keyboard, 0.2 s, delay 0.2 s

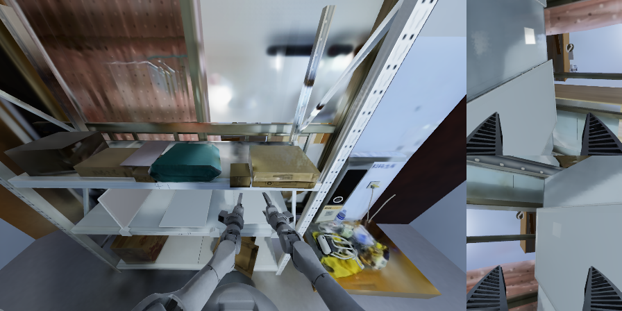R 211 738 569, -12 40 91, 5 91 -40, 119. L 51 738 565, 19 41 90, 9 -91 40, 118. Base. Camera 838, 0 54 84, 100 -1 0

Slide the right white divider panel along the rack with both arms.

B 10 -2 0.0
